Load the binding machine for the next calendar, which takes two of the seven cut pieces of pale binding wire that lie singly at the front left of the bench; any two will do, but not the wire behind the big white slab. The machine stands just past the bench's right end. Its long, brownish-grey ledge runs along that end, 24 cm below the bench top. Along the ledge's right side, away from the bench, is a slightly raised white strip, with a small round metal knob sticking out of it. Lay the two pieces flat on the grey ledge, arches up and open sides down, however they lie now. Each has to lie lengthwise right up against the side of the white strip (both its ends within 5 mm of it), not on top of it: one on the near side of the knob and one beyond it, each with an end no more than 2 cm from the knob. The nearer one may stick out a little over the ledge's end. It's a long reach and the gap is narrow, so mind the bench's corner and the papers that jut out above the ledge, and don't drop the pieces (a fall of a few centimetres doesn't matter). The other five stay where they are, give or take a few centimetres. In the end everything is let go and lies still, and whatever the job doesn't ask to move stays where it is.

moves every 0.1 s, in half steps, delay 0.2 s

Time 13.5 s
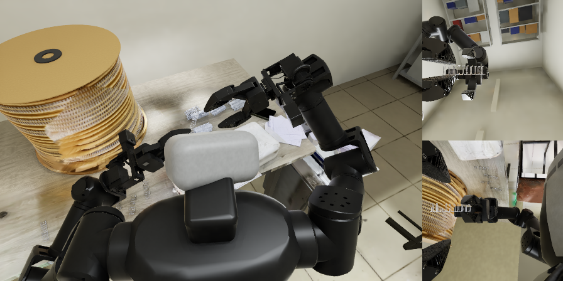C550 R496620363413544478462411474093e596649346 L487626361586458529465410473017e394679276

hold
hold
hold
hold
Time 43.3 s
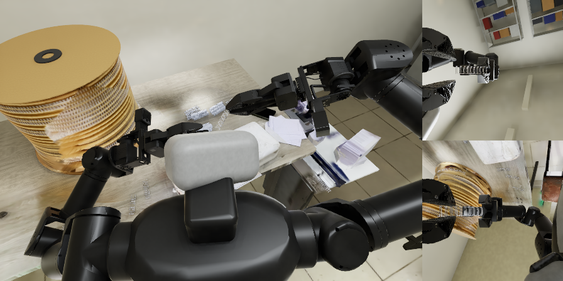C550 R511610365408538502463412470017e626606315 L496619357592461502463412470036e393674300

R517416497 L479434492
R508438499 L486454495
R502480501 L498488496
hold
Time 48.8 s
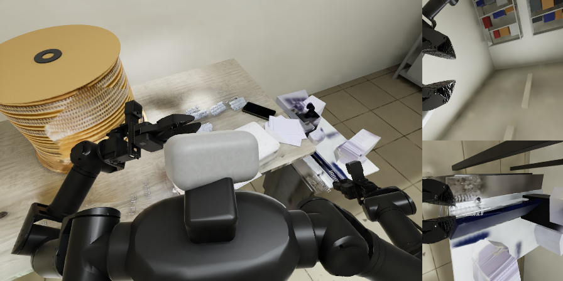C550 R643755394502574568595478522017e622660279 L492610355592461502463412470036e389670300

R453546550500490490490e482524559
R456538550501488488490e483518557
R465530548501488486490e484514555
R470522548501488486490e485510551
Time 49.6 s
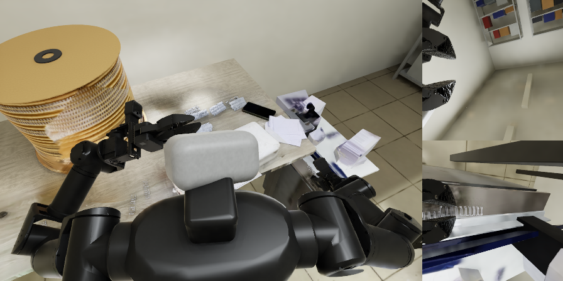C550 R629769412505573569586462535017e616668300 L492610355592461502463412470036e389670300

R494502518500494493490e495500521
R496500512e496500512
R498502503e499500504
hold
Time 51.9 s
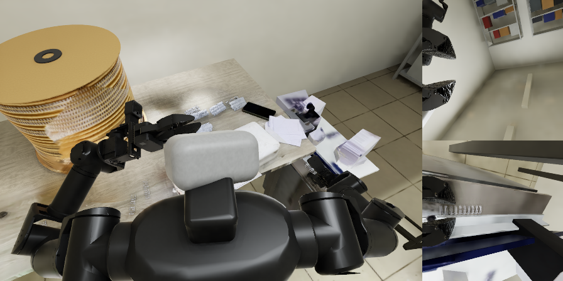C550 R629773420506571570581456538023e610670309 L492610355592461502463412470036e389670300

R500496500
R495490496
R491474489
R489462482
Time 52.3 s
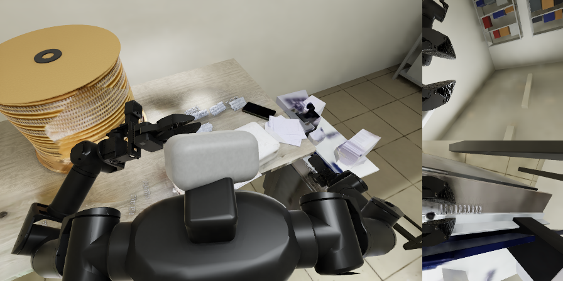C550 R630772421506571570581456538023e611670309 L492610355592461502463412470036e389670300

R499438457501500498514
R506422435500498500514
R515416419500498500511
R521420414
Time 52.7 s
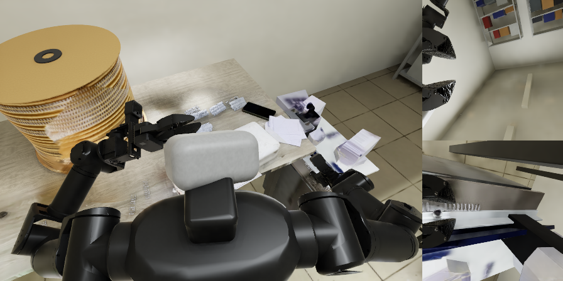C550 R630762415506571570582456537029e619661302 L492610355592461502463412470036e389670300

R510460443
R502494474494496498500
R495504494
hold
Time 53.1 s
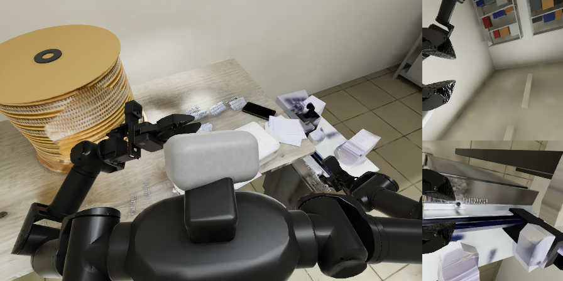C550 R633749403506571571581455537036e630642294 L492610355592461502463412470036e389670300

hold
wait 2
R507470488499500504506
R515440476497500508506
R526414464495498506512
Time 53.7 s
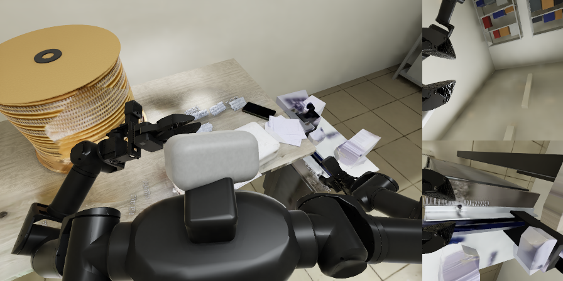C550 R632749402505571570582457538037e630639296 L492610355592461502464412470036e389670300

R525410452494498508510
R534412440490498507514
R534414436489500509510
R535404446491500509514
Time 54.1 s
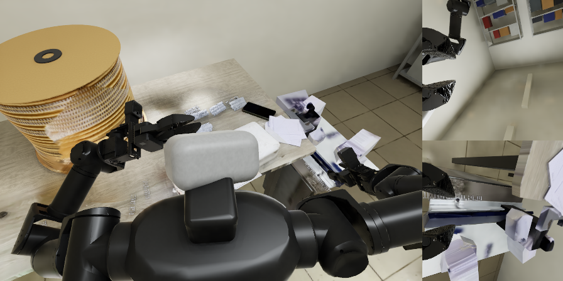C550 R636730396499572569585464539049e630611304 L492610355592461502464412470036e389670300

R533402452493500510511
R529416460494502508512
R525428466496502505508
R511462481
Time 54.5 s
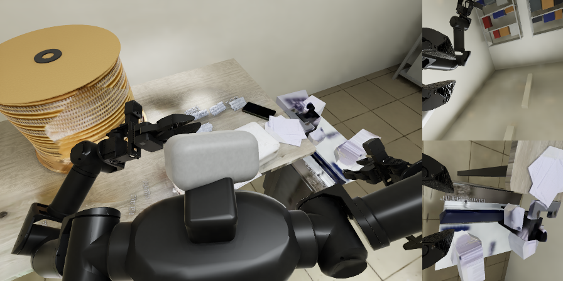C550 R641711386493576565587473541064e624590305 L492610355592461502464412470036e389670300

R506488495
hold
hold
hold
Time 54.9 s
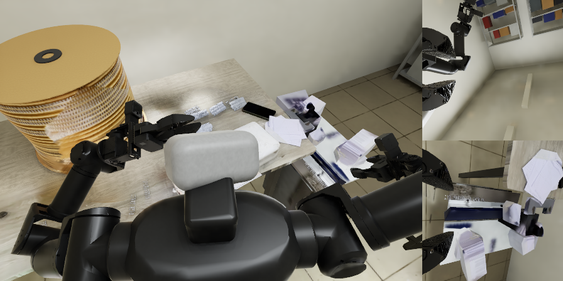C550 R644704383492576564588475541070e622584303 L492610355592461502464412470036e389670300

hold
hold
hold
hold
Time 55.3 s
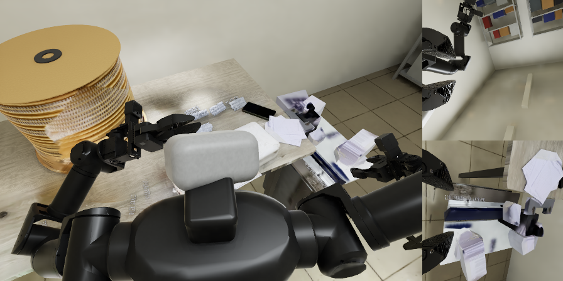C550 R644704383492576564588475541070e622584303 L492610355592461502464412470036e389670300

hold
hold
hold
hold
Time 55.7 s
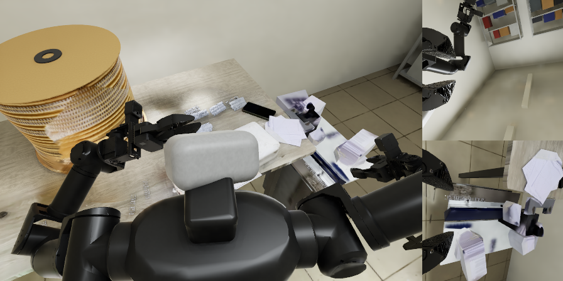C550 R644704383492576564588475541070e622584303 L492610355592461502464412470036e389670300

hold
hold
hold
hold
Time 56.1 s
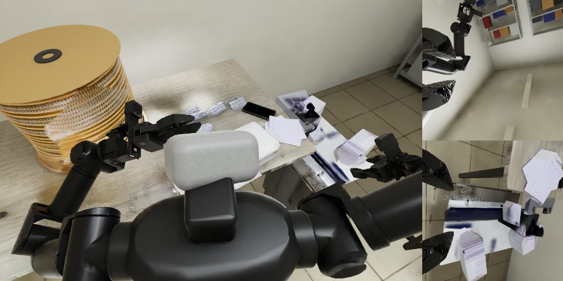C550 R644704383492576564588475541070e622584303 L492610355592461502464412470036e389670300

done
